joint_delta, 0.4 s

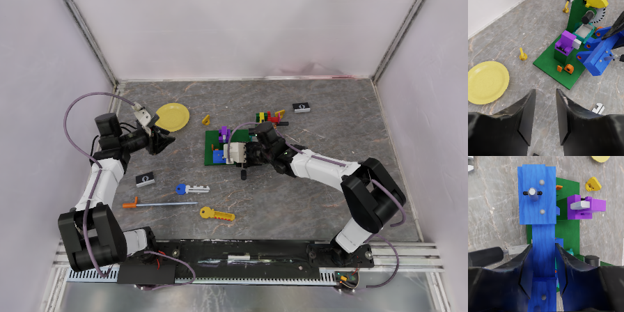R joints 40 95 55 0 -20 -53, 315 8 104, 33 73 -60, 88 0 48, 30. L joints 13 72 45 -7 58 30, 339 244 192, 62 -73 -29, -77 -64 0, 28. Camera -160 0 962, 48 4 -88, 2 -100 -3

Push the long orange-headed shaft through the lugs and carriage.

R497503493492494494470 L503505493516494498501
